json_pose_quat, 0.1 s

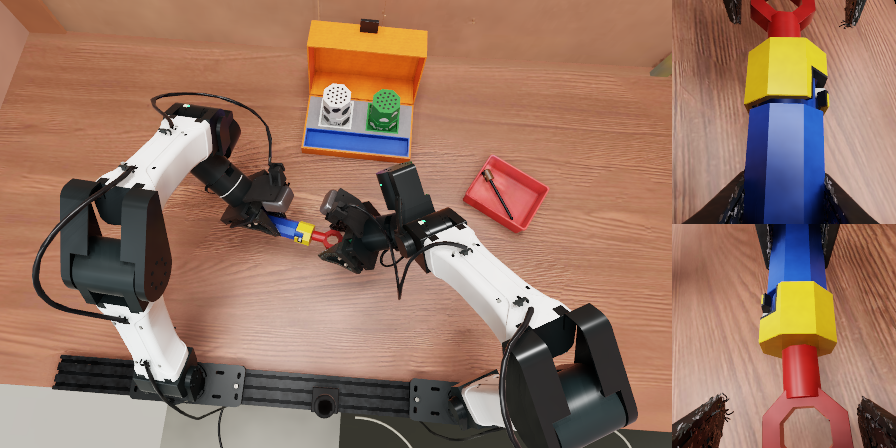R 259 10 100, 0 76 -65, 93 -23 -28, 64. L 286 111 95, -35 -64 -68, -94 24 26, 32. Camera 56 -8 814, 32 2 -95, 7 -100 1
{"right": {"position": [0.259, 0.010, 0.100], "rotation": [0.347, -0.747, -0.515, -0.237], "gripper": 0.064}, "left": {"position": [0.286, 0.111, 0.095], "rotation": [0.375, 0.602, -0.691, 0.139], "gripper": 0.032}}

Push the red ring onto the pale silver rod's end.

{"right": {"position": [0.260, -0.023, 0.138], "rotation": [0.339, -0.747, -0.512, -0.253]}, "left": {"position": [0.285, 0.115, 0.093], "rotation": [0.369, 0.604, -0.695, 0.130], "gripper": 0.000}}
